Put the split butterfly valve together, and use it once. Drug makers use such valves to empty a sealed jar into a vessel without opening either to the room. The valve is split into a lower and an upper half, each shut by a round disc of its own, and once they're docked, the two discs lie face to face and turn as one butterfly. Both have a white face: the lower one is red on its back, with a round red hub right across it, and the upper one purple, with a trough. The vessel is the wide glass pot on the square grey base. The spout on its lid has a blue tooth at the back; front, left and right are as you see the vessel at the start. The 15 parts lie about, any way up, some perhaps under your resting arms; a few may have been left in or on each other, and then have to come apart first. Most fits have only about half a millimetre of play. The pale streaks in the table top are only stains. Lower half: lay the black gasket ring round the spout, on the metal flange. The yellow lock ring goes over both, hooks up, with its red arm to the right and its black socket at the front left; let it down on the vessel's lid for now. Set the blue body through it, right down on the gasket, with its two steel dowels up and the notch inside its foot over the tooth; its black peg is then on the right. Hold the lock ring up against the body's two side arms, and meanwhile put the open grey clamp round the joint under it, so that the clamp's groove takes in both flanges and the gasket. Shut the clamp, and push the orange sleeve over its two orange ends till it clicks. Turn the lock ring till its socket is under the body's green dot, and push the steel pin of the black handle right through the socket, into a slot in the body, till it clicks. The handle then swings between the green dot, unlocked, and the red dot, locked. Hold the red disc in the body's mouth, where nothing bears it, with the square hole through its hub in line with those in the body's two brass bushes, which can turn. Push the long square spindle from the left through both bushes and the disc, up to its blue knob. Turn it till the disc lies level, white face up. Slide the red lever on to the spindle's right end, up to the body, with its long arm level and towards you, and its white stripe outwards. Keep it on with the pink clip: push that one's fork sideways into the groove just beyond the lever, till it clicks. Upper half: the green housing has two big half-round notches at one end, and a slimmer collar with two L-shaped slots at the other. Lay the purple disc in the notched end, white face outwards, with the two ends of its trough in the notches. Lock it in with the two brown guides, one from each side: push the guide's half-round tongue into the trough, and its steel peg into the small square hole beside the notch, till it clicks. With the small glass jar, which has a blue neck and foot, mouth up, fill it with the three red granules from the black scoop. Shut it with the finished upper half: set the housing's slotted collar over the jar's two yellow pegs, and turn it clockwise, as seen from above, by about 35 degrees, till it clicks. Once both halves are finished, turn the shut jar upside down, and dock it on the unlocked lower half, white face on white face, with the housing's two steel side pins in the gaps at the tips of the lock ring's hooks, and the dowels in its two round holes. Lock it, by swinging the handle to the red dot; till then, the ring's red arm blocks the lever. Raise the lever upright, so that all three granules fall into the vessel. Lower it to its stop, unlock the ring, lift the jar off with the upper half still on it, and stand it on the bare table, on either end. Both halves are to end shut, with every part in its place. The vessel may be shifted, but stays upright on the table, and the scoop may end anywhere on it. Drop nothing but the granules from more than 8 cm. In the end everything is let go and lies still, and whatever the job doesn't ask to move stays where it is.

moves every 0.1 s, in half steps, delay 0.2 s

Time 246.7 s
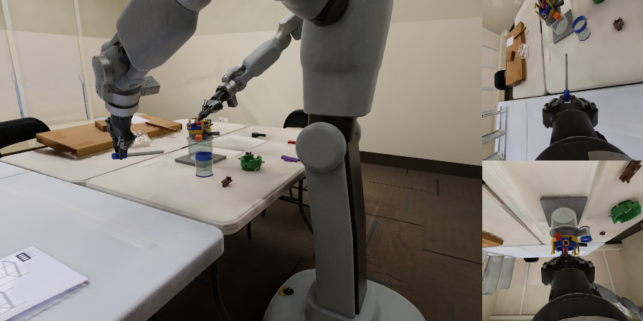C517 R457550555451547427582499443004e564456618 L413559462470580551564557448018e496456370

L481520553511504516490e482532511
L481524566514504521490e479540514
L483522576518504524490e478550516
L490518584521506527490e482560517
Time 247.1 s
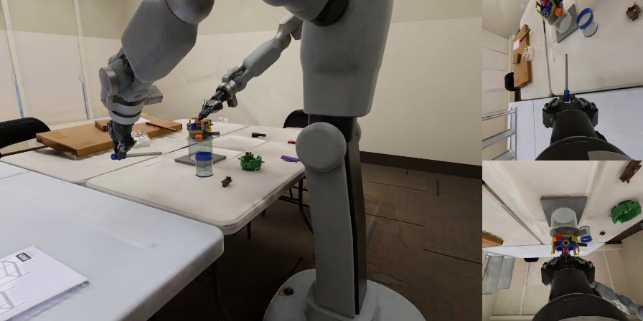C517 R457550555451547427582499443004e564456618 L409562471462574556557566451018e494461371

L499514587523506529490e489568516
L509502587527506530490e493570517
L524492586531506530490e501572516
L532486576531506530490e508572514
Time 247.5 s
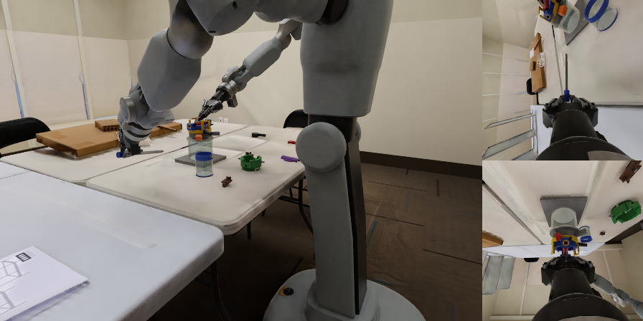C517 R457550555451547427582499443004e564456618 L407564489451554568538584461018e491473375

L542480567531506528490e514570513
L547474554530504526490e518566512
L551472541528502522490e523558509
L549470530527502519490e523550507
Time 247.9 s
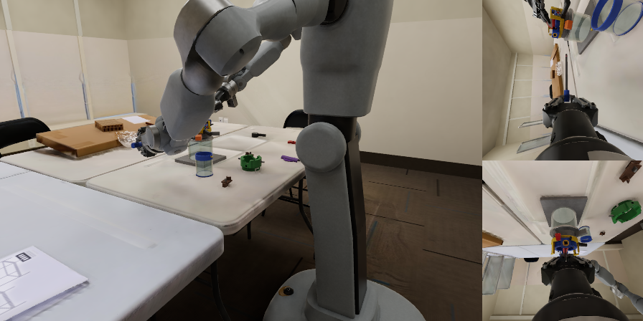C517 R457550555451547427582499443004e564456618 L414559504446525580516597480018e492487377

L545472521521502516490e521540506
L533480510516500513490e518528503
L519486506509500508490e512518502
L508496502e506506499
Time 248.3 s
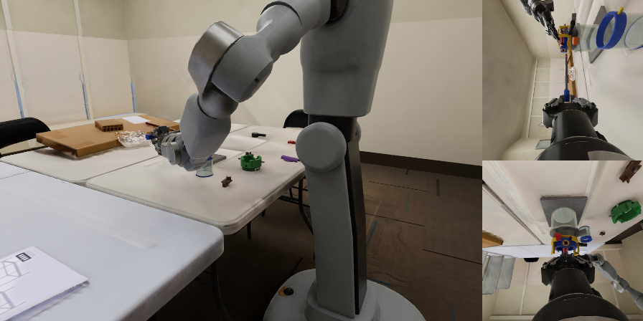C517 R457550555451547427582499443004e564456618 L424553510445504583502600497018e497497379

L500496500
hold
hold
hold
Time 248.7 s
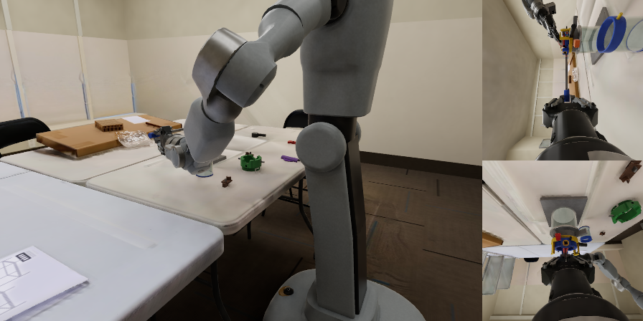C517 R456550555451547427582499443004e564456618 L425552510445500583500600500018e498499379

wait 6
R498500500
hold
hold
hold
hold
L500500500502498498490
hold
L503502505
L503502505
L507502507
L505502507
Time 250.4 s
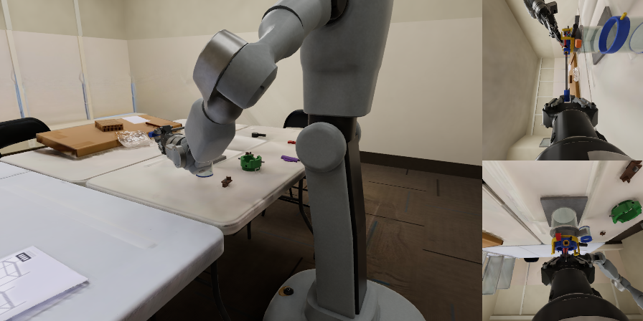C517 R456550555451547427582499443004e564456618 L426551511444499583500600501018e498499379

L505502507
L503504505
L505504505
L505504505
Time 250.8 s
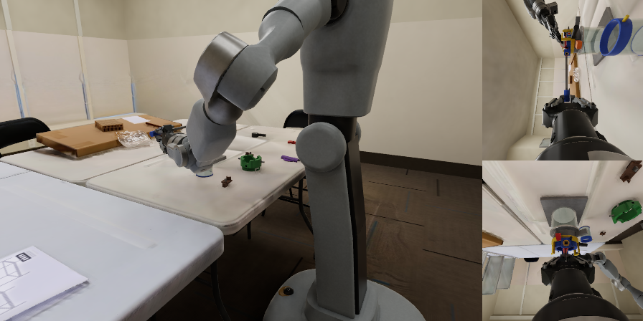C517 R456550555451547427582499443004e564456618 L426551512444499583500600501018e498500380

L505504507
L505504507
L505504505
L505502505
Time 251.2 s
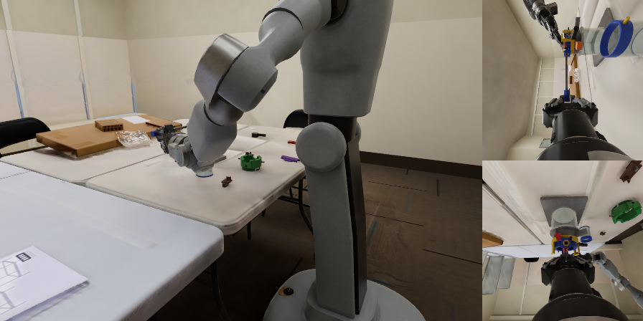C517 R456550555451547427582499443004e564456618 L427551513444499583500600501018e499501380

L507502507
L506502509
L506502509
L506502509
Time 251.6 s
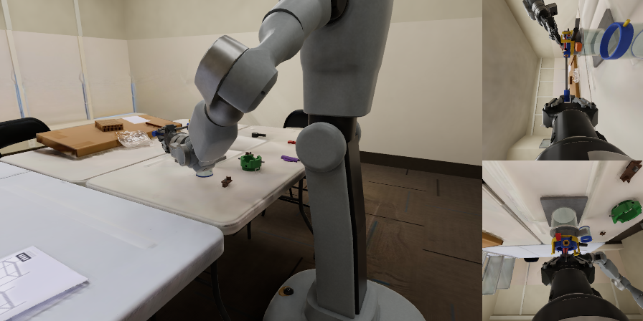C517 R456550555451547427582499443004e564456618 L428551514444500583500600501018e499501380

L505502507
L505502507
L507502507
L508502510
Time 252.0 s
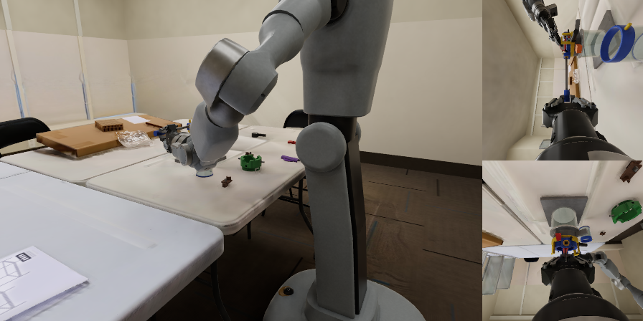C517 R456550555451547427582499443004e564456618 L428552515444500583500600501018e499502381

L506502509
L505502507
L505502507
L507502507
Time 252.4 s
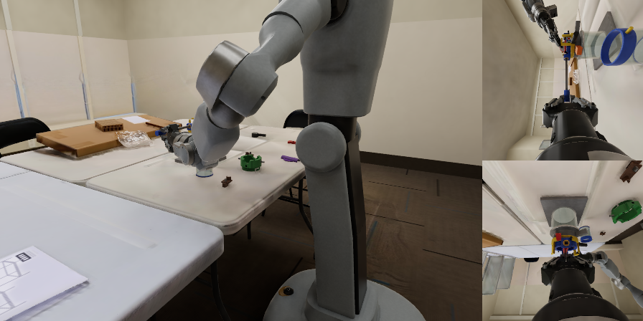C517 R456550555451547427582499443004e564456618 L429552517444500583500600501018e499503381

L506502509
L507502507
L505502507
L505502507
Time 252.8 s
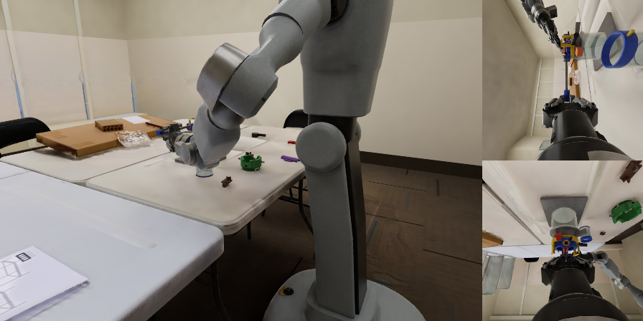C517 R456550555451547427582499443004e564456618 L430552518444500583500600501018e499504382

L505500507
L505500505
L505500505
L507502507
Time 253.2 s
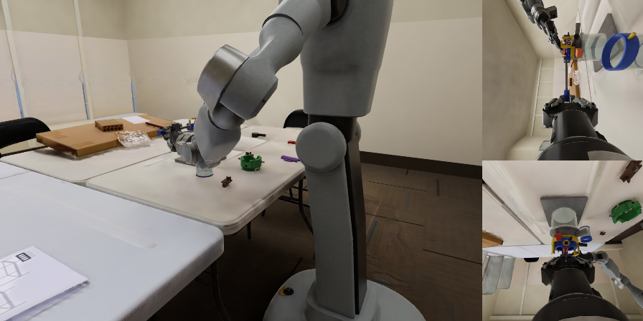C517 R456550555451547427582499443004e564456618 L431552519444500583501600501018e499505382

L507502507
L505502507
L505502507
L506502509
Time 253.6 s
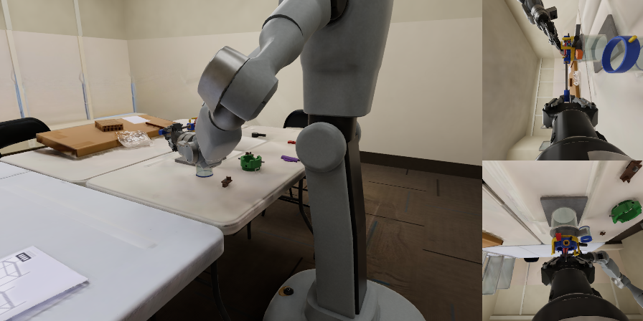C517 R456550555451547427582499443004e564456618 L432551520444500583501600501018e499505383

L508502510
L507502507
L505500507
L505500507
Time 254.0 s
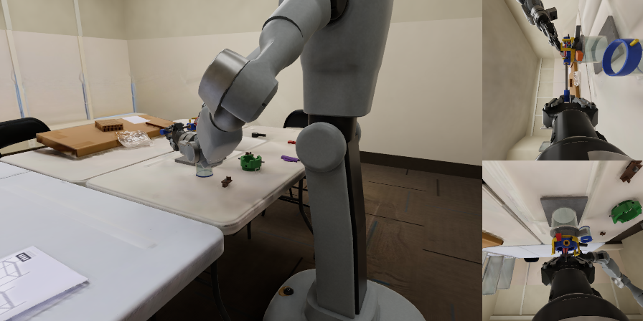C517 R456550555451547427582499443004e564456618 L432552521444500583500600501018e499506383

L505502505
L503502505
hold
hold
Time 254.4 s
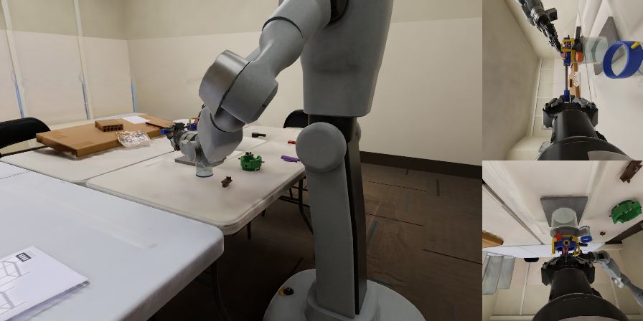C517 R456550555451547427582499443004e564456618 L433551522444500583501600501018e499506384

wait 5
R500500500500500500509
hold
hold
hold
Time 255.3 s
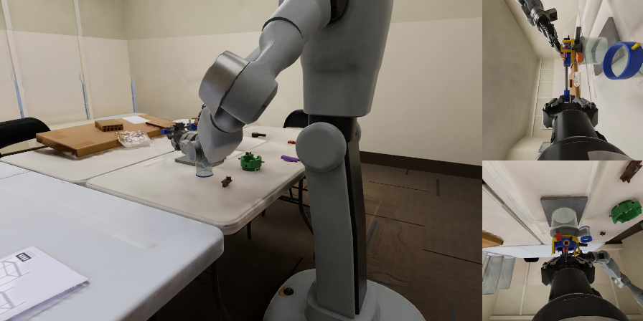C517 R456550555451547427582499443004e564456618 L433552523444500583501600501018e499507384

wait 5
L502500502
L505500505
L507500507502500498490
L506500509
L505500507
L507498507500502500490
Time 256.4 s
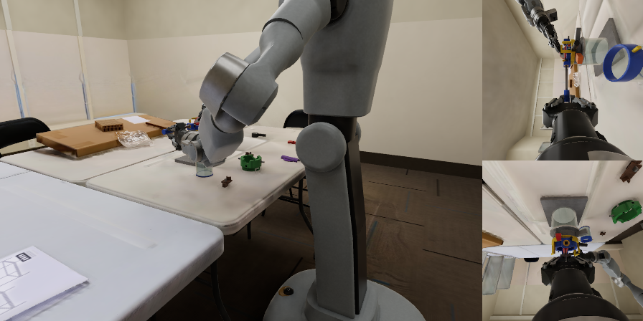C517 R456550555451547427582499443004e564456618 L434552523444500583501600501018e499507384

L507498507
L506498509
L508498510
L507498507
